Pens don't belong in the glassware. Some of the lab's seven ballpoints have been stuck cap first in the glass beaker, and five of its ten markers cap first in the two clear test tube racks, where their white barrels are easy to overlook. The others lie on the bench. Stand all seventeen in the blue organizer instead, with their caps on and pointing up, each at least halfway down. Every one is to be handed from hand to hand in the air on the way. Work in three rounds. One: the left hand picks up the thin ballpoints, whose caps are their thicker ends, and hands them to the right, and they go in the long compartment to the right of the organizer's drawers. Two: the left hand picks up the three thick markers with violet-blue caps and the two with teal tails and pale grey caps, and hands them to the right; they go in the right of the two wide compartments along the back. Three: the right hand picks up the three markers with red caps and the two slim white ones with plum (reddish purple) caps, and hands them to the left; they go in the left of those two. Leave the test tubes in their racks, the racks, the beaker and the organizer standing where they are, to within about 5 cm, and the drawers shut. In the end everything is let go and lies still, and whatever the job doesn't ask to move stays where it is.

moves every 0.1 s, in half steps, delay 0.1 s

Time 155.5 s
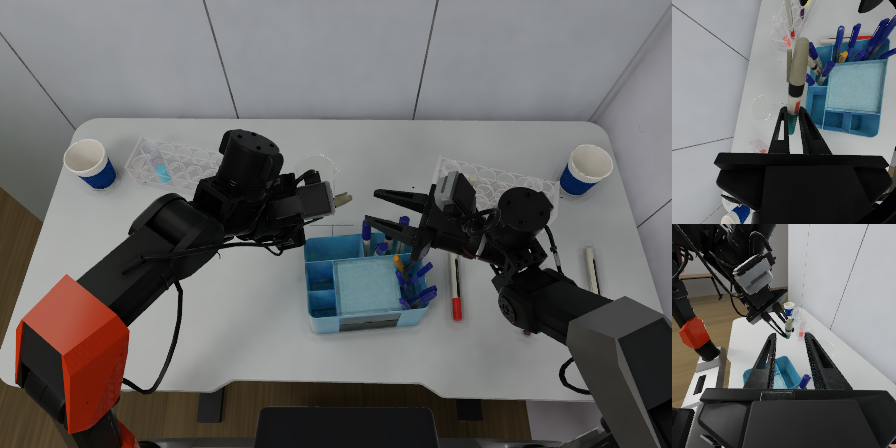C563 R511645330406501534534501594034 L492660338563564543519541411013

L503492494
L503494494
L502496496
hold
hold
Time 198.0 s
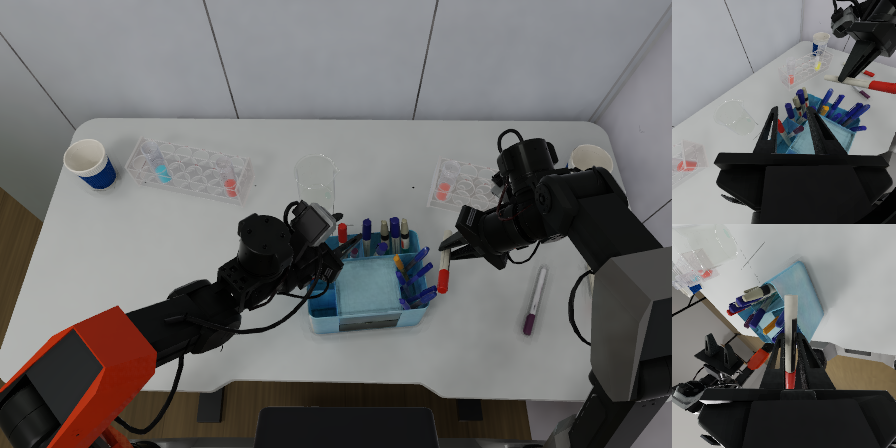C563 R540674326440580507568556452013 L505664333571527565565511425037

R469450537491516531490 L532468470535506497500
R469450537489516529490 L532468470535506497500
R468452539489516529490 L533468471535506497500
R468452539491518531490 L535472470537506498500
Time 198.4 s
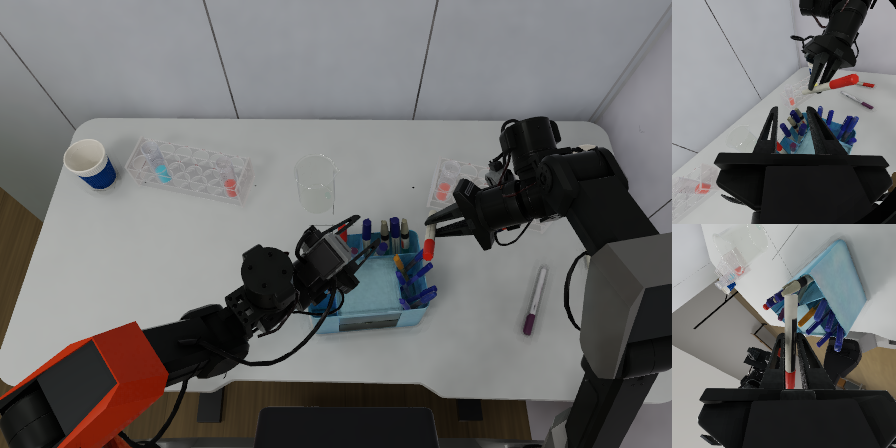C563 R533665332424565508548563439013 L511655327574506567563529428037

R478466529497512523490 L529480475530504499500
R488478517500506511490 L523488481521504499500
R494484508500504506490 L516490488516502499500
R494486508503502506490 L512494489513502499500
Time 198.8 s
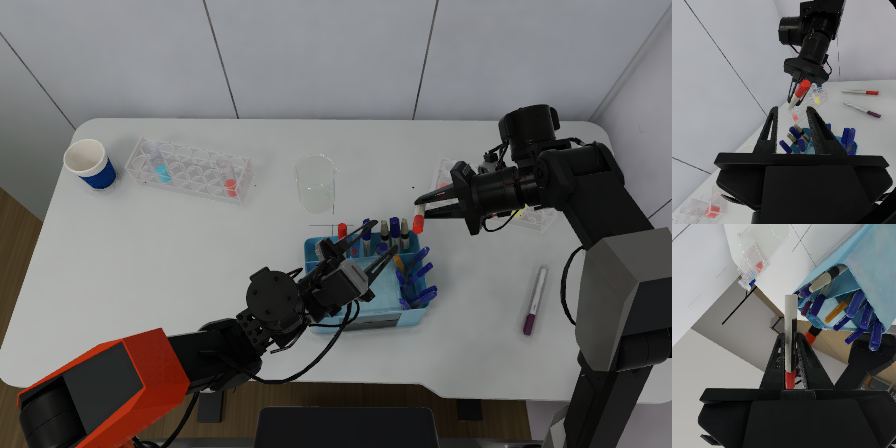C563 R529660337417555510534565432013 L516649323575492565562542434037

R494486506503502506490 L510496490510502499500
R497490503 L509496492508500500500
R500492500 L509496495510500502500
R501492499 L510494493511502500500
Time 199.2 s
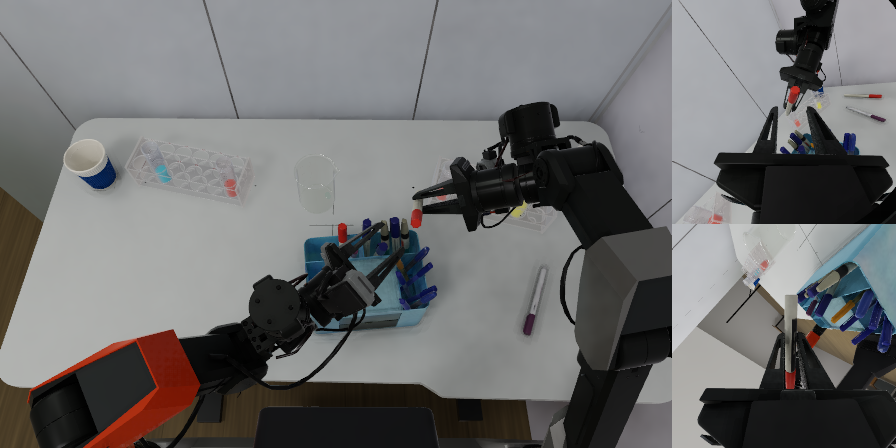C563 R529659338416552511532566432013 L518648321576486564562547437037

R501494499 L509494495508502500500
R500492500 L504500496
R499492499
R500494500
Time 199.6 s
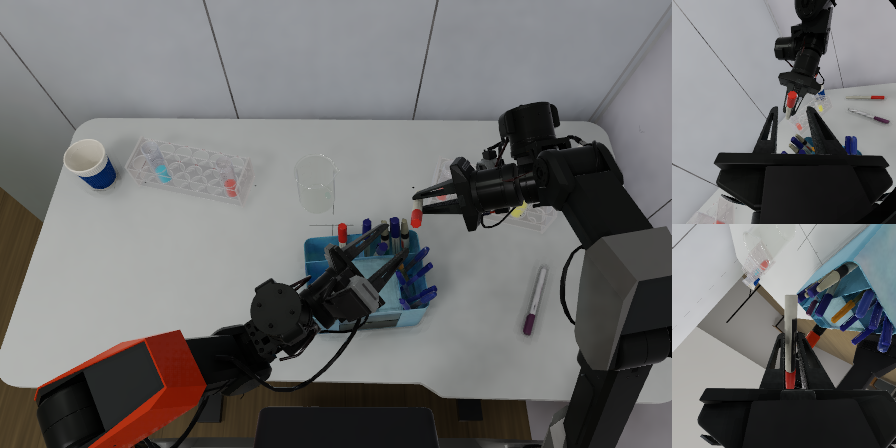C563 R529659338416552511532566432013 L519647320576483563562549439037

R501496499
hold
hold
hold
hold
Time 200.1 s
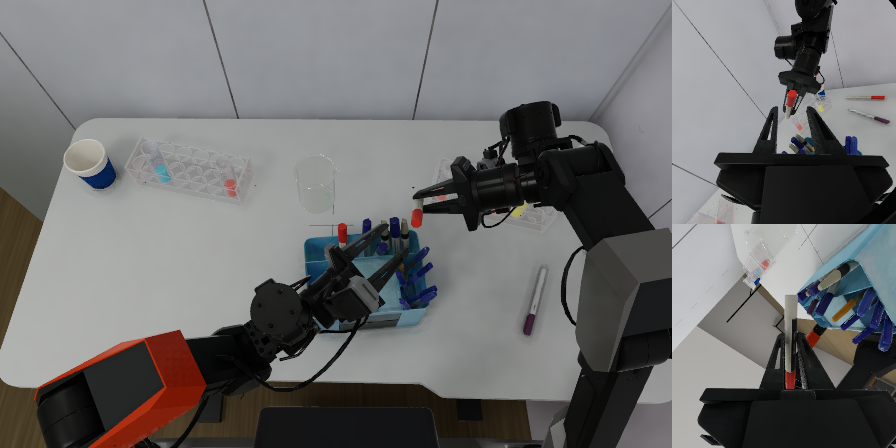C563 R529658338415552512531566432013 L519647320576483563562549439037

hold
L506500506
L512500510
L526498522
L535496531501498501500
L533494532
L528494529500496500500
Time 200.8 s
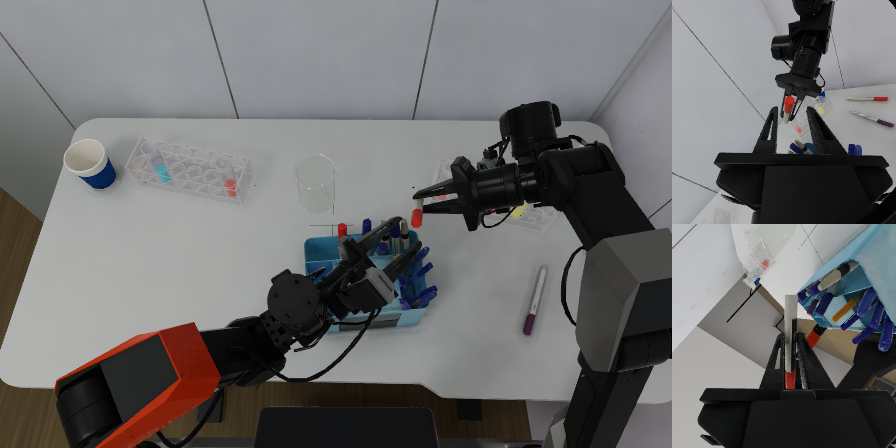C563 R529658338415552512531566432013 L524647323576483563561550439037

L518492524
L514494517
L505496511500500500463
L500498508500500500463
